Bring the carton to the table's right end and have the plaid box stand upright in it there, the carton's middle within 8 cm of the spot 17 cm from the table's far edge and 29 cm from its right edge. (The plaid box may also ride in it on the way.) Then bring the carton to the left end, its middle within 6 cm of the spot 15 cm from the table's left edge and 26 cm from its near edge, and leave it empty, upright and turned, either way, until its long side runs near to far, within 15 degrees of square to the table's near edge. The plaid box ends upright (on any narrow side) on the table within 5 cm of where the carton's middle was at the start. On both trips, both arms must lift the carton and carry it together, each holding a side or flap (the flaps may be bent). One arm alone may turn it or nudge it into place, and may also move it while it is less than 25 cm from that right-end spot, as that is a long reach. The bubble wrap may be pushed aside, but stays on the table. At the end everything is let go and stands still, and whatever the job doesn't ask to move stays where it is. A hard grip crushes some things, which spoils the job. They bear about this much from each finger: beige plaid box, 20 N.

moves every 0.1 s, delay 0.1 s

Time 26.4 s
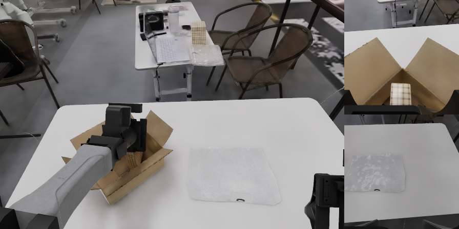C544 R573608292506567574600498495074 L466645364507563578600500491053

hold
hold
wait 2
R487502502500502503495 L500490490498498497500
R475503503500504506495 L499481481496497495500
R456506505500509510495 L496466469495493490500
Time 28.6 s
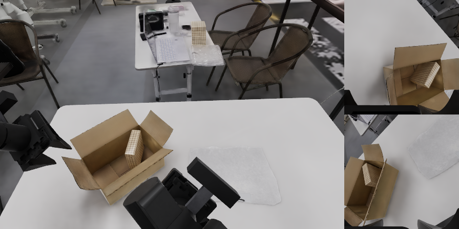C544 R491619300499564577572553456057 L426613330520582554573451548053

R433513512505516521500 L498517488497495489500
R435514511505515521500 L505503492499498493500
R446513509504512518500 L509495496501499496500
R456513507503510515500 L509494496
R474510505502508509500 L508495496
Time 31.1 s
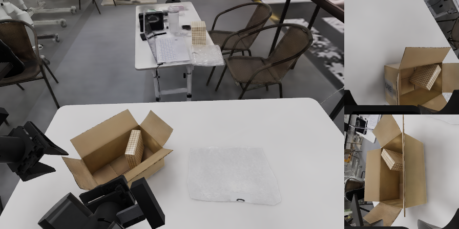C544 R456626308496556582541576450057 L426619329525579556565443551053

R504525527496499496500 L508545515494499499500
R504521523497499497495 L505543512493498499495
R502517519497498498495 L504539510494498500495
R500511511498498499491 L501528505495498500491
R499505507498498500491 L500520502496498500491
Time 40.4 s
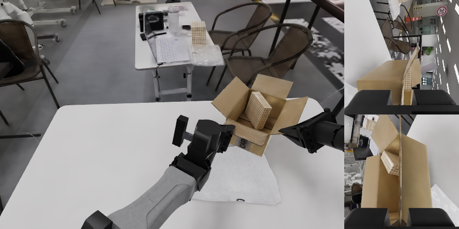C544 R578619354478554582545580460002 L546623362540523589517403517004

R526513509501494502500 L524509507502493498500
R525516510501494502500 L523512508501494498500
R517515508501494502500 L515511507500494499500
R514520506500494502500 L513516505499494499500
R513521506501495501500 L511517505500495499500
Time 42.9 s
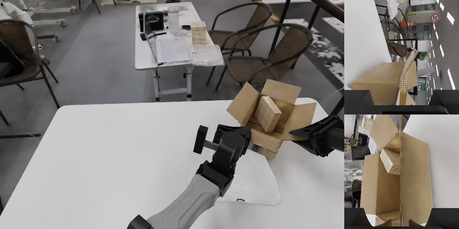C544 R591633359472552581545581463029 L560633366536517592512402514029

R500497500 L499503500
R501497500
R501498500
R501498500
R501498500
R500498500
R500498500
R500498500
R500498500
R500498500
R500498500501500499495 L500500500500500500495
R500498500500500499495 L500500500500500500495
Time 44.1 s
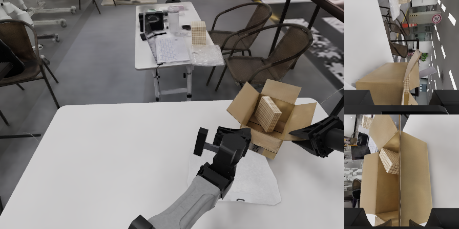C544 R591633359471552581545581464026 L560635366535518592513402515027

R500498500500500499491 L500500501500500500491
R500498500501500499491 L500500501500500500491
R500498500500500500492 L500499500500500500491
R500498500500500500494 L500499501500500500495
R500498500500500500495 L500499501500500500494
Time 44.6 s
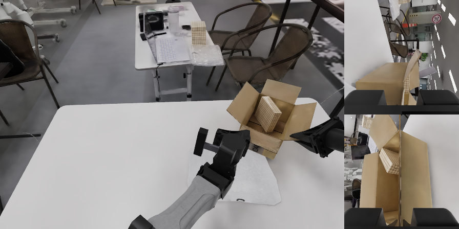C544 R591633359471552581545581464006 L560635366535518592513402515009

R500498501 L500499500500500500495
hold
R501498501
L500499501500500500505
R501495501500500500505 L500495501
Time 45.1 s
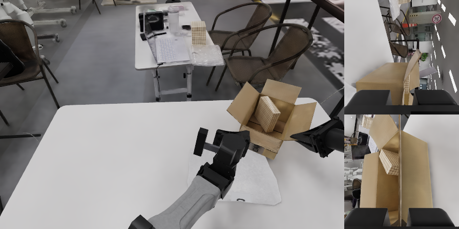C544 R591633358471552581545581464002 L560635366535518592513402515005

R501491501 L500491501
R500485501 L500484501
R500478502 L499478501
R500474502 L499473501
R500471503503499500500 L499468500
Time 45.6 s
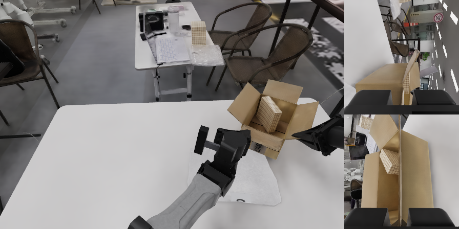C544 R592630358472554579545580461002 L560634366535520591513402516004

R499476504504499500500 L498470501
R498479505505498501500 L497472501504499500500
R497484505505498501500 L496476501504499500500
R497484505505498501500 L497477501504499500500
R497485505505498501500 L497477501504499501500
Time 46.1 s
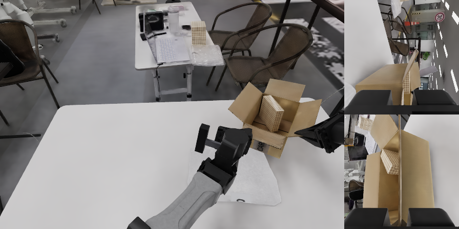C544 R592627358473556579546579460002 L561632366536521591512402518004

R497485505505498501500 L497477500504499501500
R497486504505498501500 L497478500503499501500
R498489503504499501500 L498480500503499501500
R499493502 L499485500
R500496501 L500488500
R500497501 L500491499
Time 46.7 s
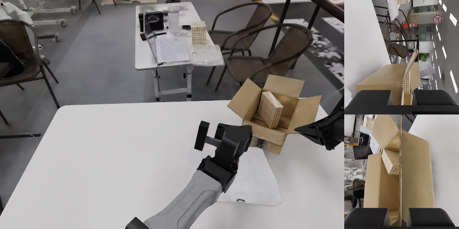C544 R592624359471552580546581463002 L560628366534520592513402516004

R500498500 L501492499
L501493499
L502495499
L502495499
L501495500
L501496500
L501496500
L501496499
L501496499
L501497499
L501497500
L501497500
L501498500
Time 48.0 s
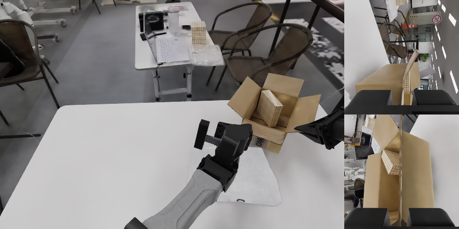C544 R591623359471551581545582464002 L559627366534519592514402515004

hold
R500503499
R500502500
R500503500
R498497499 L498493499
R496493499 L496487498
R493489498 L492482497
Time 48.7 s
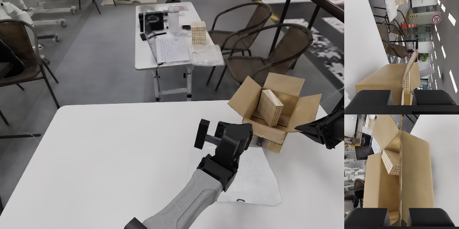C544 R591623359471551581545582464002 L560626366534519592514402515004

R490487498500500500500 L489479496
R485490498500499501500 L484483495
R482496497 L480489495
R480504496 L478497494499499500500
R478509496497499501500 L476504494
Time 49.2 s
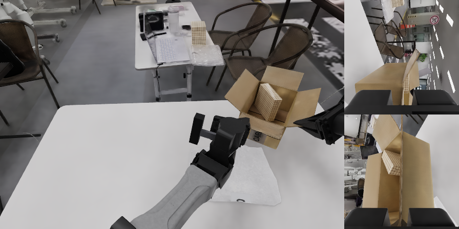C544 R587616357471549582545583467002 L555618365534517592513402514004

R476512496497499501500 L474506493
R474511496498498502500 L471507493499498500500
R470510495498498502500 L468505491
R468509494498498502500 L465505490499498500500
R463509493498498502500 L461505489499498500500
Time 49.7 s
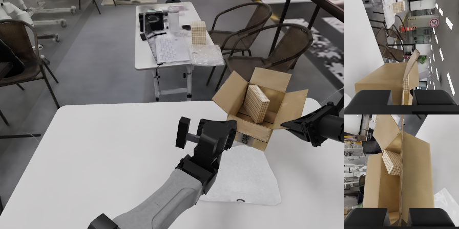C544 R576616356468548582545583468002 L544618362532517593512402514004

R460509492499497503500 L458506488499497500500
R462510492498497503500 L460508488499497500500
R462513492497497503500 L460512487498497501500
R461515492497497503500 L459517487498497501500
R459516492498497504500 L456521486498497501500
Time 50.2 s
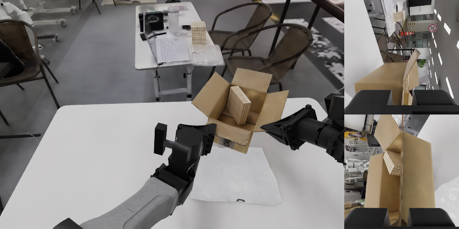C544 R560616353464545581545585472002 L528618358528516595511402514004

R469515493497498503500 L467520489498497501500
R469514493497497503500 L467519488498497501500
R465513492498496504500 L463517487498496501500
R458512491498495504500 L456516485498496501500
R468511493497497504500 L465515488497497501500
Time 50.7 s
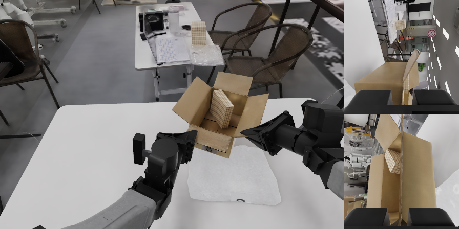C544 R546618350459543580543587476002 L513620354524516596510401514004

R468511493497497503500 L466514488498497501500
R465512492498496504500 L464514486498496501500
R459512490498495504500 L457514484498495501500
R468512492497497503500 L466514488497497501500
R469513492497497503500 L467514488497497501500
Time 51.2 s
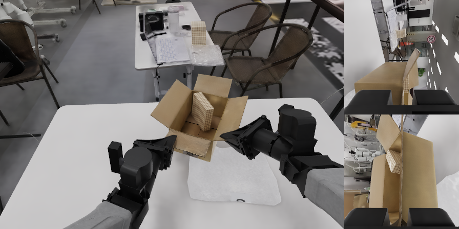C544 R531619348453539579541589480002 L498620350519516597509401514004

R465512492498496503500 L464514486498496500500
R458513491498495504500 L456515484498495500500
R468514493497496503500 L466515487498496500500
R468516493496496503500 L467516487497496501500
R464519492496495503500 L464518486496495501500
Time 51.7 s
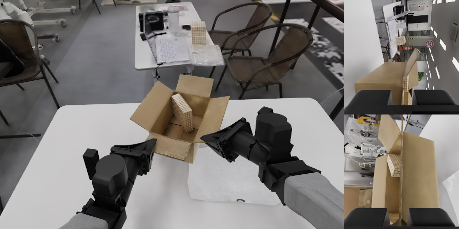C544 R518618346448535578538591484002 L485619347515514598507401513004

R456520491496494504500 L456519483496494501500
R466522494495495503500 L465520487496495501500
R466527494494495502500 L465524487495495501500
R462530495493494503500 L462526486495495501500
R453531494494493504500 L453526484495493501500
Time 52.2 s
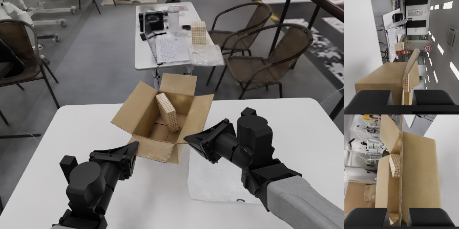C544 R505615343444530577535593489002 L472618343511512599506401512004

R463529496493494503500 L463525487495494501500
R464526497494494502500 L464521487496495501500
R459522497495493503500 L460518486497494501500
R451520496496492504500 L451517484497493501500
R462521498496494503500 L462517487497494501500
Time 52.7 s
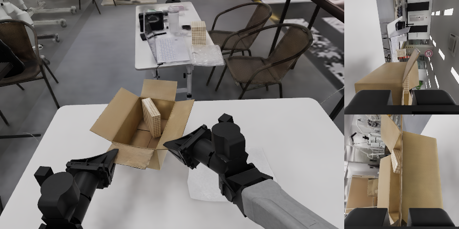C544 R490618341438528574532594490002 L457620339506514599505401513004

R463522498496494502500 L464519487496494501500
R459522497496493502500 L462519486496494501500
R451522496496493503500 L453519484496493500500
R462522497496494502500 L463519487496494500500
R463523497496494502500 L465519486496495500500
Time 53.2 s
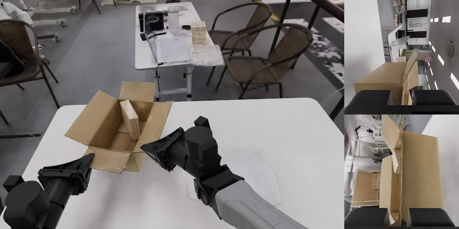C544 R475618339433525570528596493002 L442620335501513599505401513004

R459523497496493502500 L462519486496494500500
R451523496496493502500 L453519484497493500500
R462523497496494501500 L465519486496494500500
R463524497496495501500 L467521486496495500500
R460525496496494501500 L464521486495495499500
